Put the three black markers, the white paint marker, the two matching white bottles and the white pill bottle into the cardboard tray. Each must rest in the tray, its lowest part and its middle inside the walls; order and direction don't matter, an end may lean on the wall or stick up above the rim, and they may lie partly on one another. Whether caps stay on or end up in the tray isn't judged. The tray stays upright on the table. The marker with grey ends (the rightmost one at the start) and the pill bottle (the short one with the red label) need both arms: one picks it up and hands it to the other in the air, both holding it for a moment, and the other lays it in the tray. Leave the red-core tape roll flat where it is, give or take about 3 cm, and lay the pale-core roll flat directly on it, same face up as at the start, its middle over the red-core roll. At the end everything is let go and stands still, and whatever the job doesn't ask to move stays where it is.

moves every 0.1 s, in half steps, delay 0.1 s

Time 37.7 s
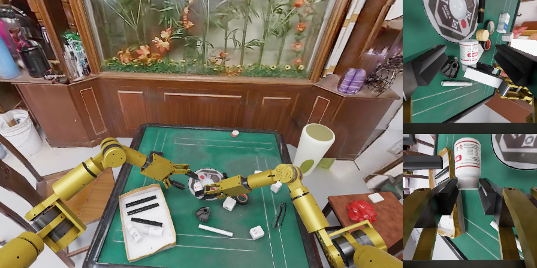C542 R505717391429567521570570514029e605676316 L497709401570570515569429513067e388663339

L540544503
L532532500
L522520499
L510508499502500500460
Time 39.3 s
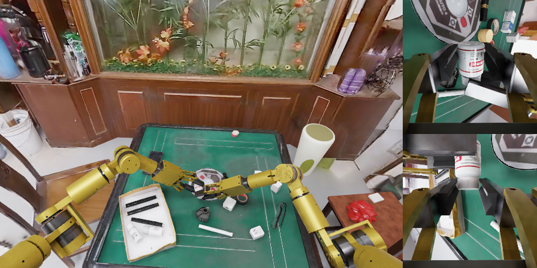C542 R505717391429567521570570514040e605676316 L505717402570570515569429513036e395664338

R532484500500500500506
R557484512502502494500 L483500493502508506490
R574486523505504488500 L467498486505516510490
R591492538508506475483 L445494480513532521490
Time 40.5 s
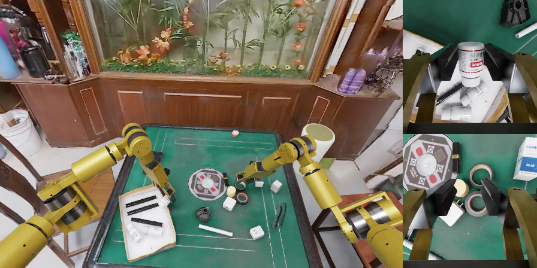C542 R556720413485591539599512512036e612658327 L471719388521598501568486428036e402644344

R538542533505502482500 L440542478523556539490
R517540519501500492500 L457556483516544529490
R503534508 L477560492509530519490
R500520500 L488556497505514512490
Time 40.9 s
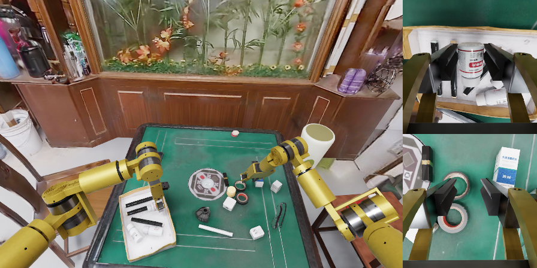C542 R563727420496590543599500511036e609657328 L461728385499599512538512408036e404647343

R500506496 L496552498
R498500500 L500538498
L498526498
L498512498500500500514
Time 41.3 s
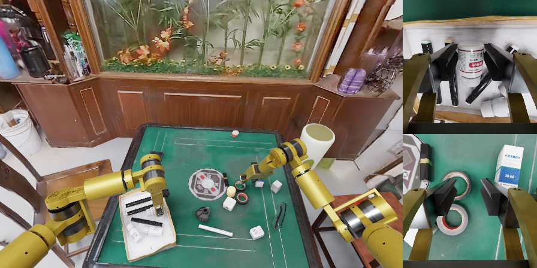C542 R563728420496590543599500511036e608658327 L460737385496599514534515407036e405651341

L500504498500500500514
L500502500500500500512
hold
hold
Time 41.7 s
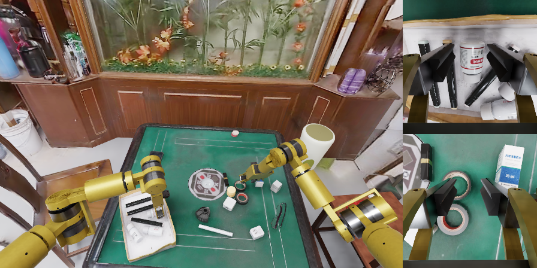C542 R563728420496590543599500511036e608658327 L460738385496599514534515407047e405652341

hold
R500520504 L502480498
R501540510 L504460496
R501548508 L520436493500506494500
R500550506 L533418490499514488500
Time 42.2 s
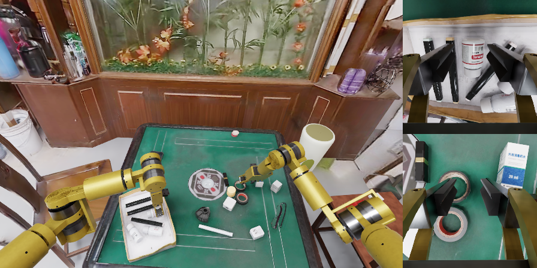C542 R563733422496590543599500511036e607659327 L460733384496599514533515407047e405650342

R498538504 L565420482499524480506
R498526502 L586428474498530474506
R498512500500500500465 L600452469498534472500
R500502498500500500465 L608474467498536470500
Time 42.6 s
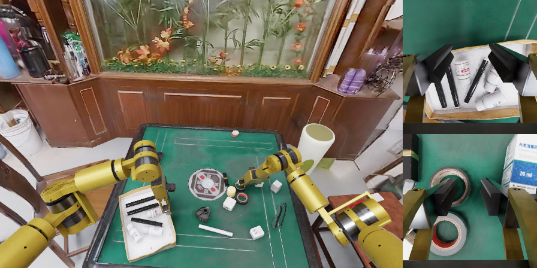C542 R563740423496590543599500511030e606660326 L475718379514598511516509402051e404646343

R500500500500500500478 L608496465498536470500
R500502500500500500493 L608510463496538470500
R500500500500500500493 L608524463496534470500
R500500500500500500493 L606534465496530474500
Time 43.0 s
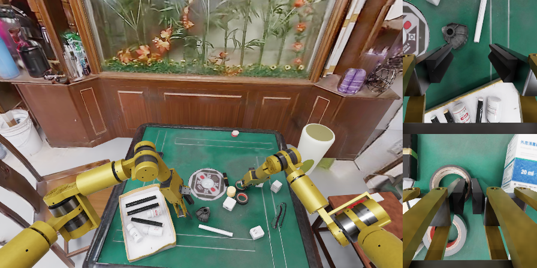C542 R563741423496590543599500511009e605661326 L500716372538592503488508401052e406649342

L586542468497524482500
L571544477497516486500
L541540483497508492500
L518536493
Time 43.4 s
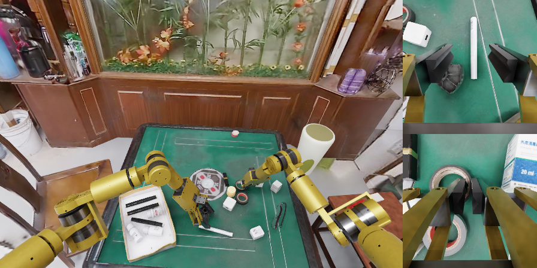C542 R563741423496590543599500511009e605661326 L517724366550586494473509404052e412654338

L506520498
L502506496
hold
hold
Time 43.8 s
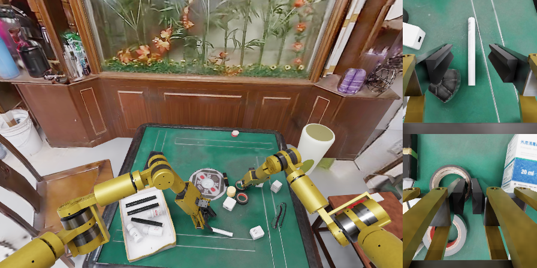C542 R563741423496590543599500511009e606661326 L518728365551586493473508404052e414655336

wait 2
R502478500 L504522500500500500492
R502460500 L510542499500500500492
R499446486 L512552495500498502494
R504436472 L514552495
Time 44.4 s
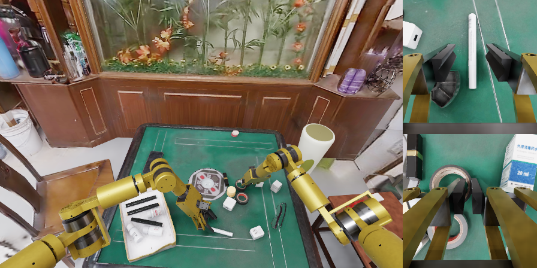C542 R562736421496591542599500511009e607660326 L520733366551586493474508404044e415657335

R504468446 L510540495
R505502420 L506526496
R502526436 L504512496498500500460
R505540462 L502504498500500500460
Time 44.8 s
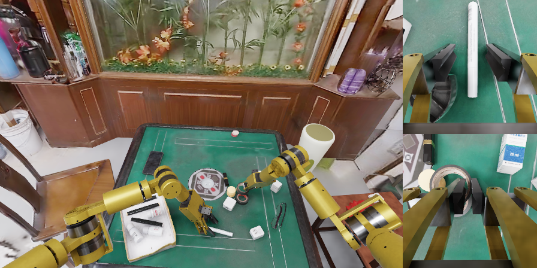C542 R562730409495590543599500511009e614663324 L521740365550586494474508404037e419659332

R503534482 L502498502500500500470e493490509
R502526494 L500500500500502500488e493490509
R500514498 L496500506502500500488
R500504498 L498500500500500500488
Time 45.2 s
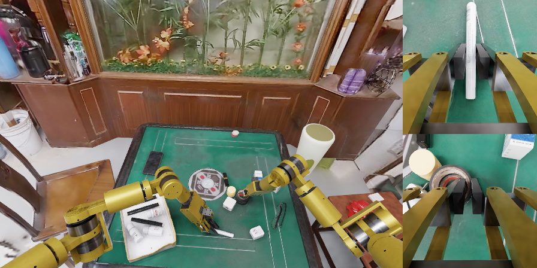C542 R562736406495590543599500511009e616667321 L522741364551586493474508404013e419657333

hold
hold
hold
hold
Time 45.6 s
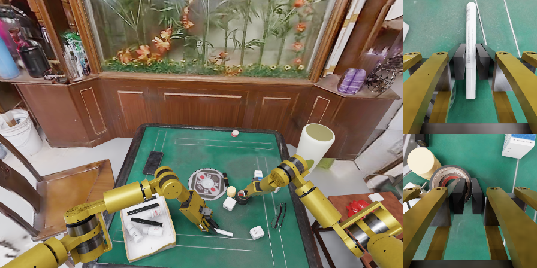C542 R562736406495590543599500511009e616667321 L522741365550586493473508404013e419658333

hold
hold
R502500500500500500514 L490484501
R500500500500500500513 L482466499
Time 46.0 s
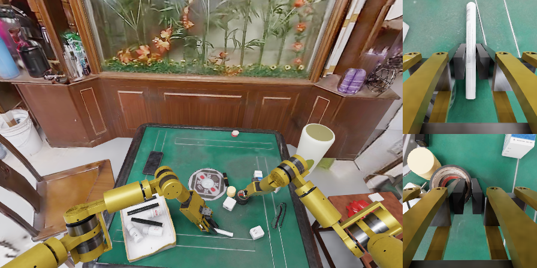C542 R562736405495590543599500511009e616667321 L522740364550586493473508404013e417658334

R500480496500500500510 L454448495500494500490
R499460492 L427436491500490498490
R499436492 L405436486500486498490
R499418488 L387444488498480500490
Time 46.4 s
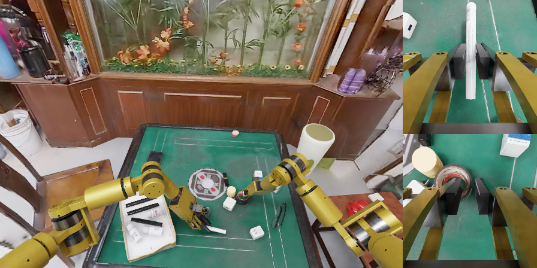C542 R563732403496591542599499511019e617666322 L511729362551586495479507402013e403659338

R500434494 L385450482498478500490
R502456498 L379460482498476500490
R502480500 L376474478498476500490
R500494502 L374484476496474500490
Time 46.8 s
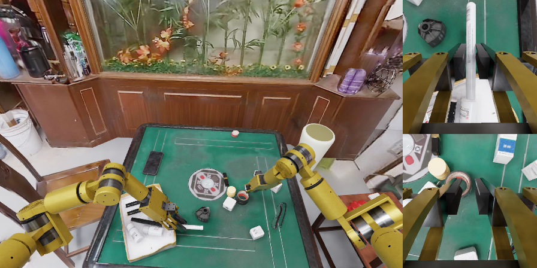C542 R563720401496591542599499511019e617661325 L487719357551586502497504400013e379664338

L376510474496476500490
L378534476498478500490
L408562480498484500490
L437578482496490502490
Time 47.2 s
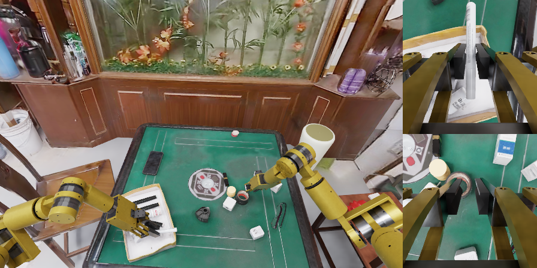C542 R563720402496590542599500511019e617661325 L463721353551586509513503401013e357670329

L461570487496494502490e471538450
L483552491e489532463
L497534490
L498524494
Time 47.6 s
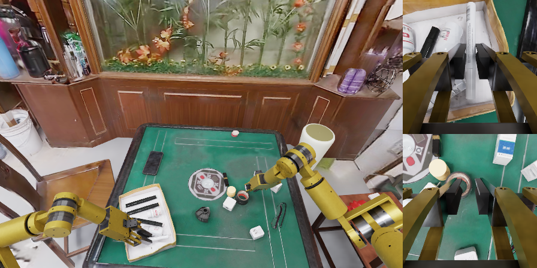C542 R563720402496590542599499511019e617661325 L456733351550586510517502401013e349676320

L498512498500500500515
L498504498500500500515
L500502500500500500513
Le508508497
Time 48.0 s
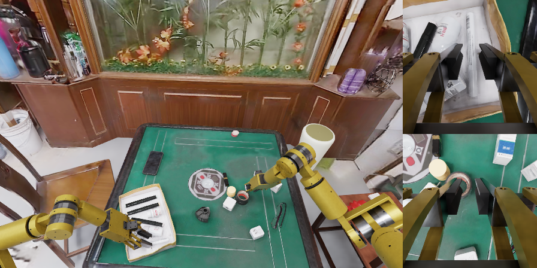C542 R563720402496590542599499511019e617661325 L456735351550586510517502401025e349677318

Le508508497
hold
hold
hold
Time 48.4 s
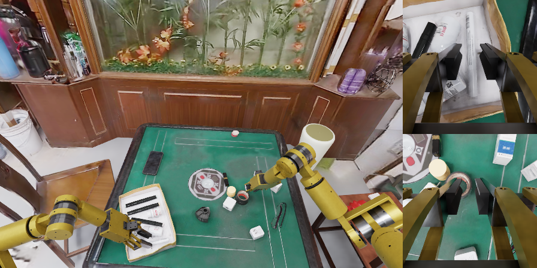C542 R563720402496590542599499511019e617661325 L456736351550586510517502401026e349678318

L494474498
L488450497
L484422497
L478402499
L488438507
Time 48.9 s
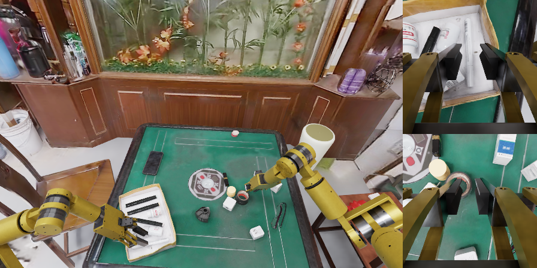C542 R563720402496590542599499511019e617661325 L453724349550586509517500401026e349675321

L499480510e512506503
Le514512497
L504500498
hold
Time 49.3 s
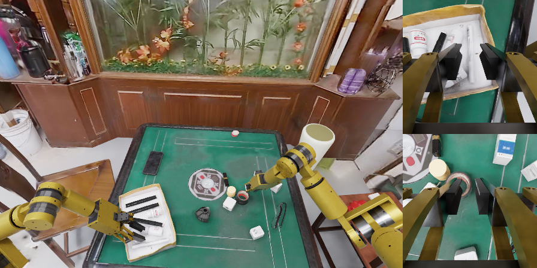C542 R563720402496590542599499511019e617661325 L452719350550586510517502401026e350673323

hold
hold
hold
hold
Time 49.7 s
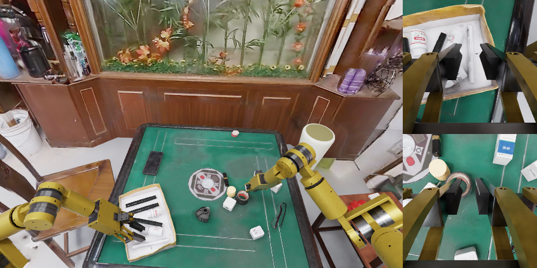C542 R563720402496590542599499511019e617661325 L452719350550586510517502401026e350673323

hold
hold
hold
hold
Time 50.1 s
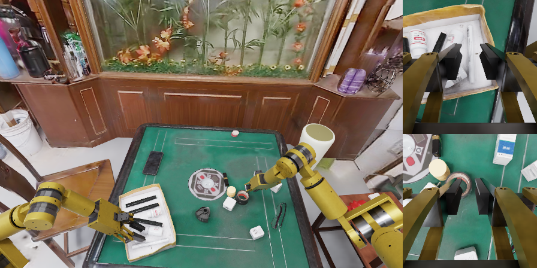C542 R563720402496590542599499511019e617661325 L452719350550586510517502401026e350673323

hold
hold
hold
hold
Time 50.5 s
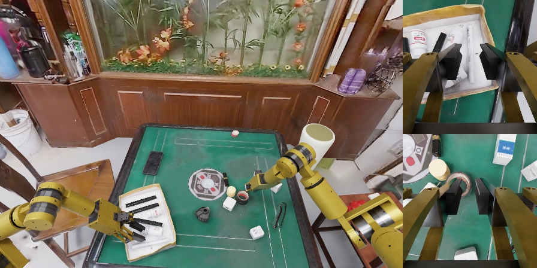C542 R563720402496590542599499511019e617661325 L452719350550586510517502401026e350673323

done
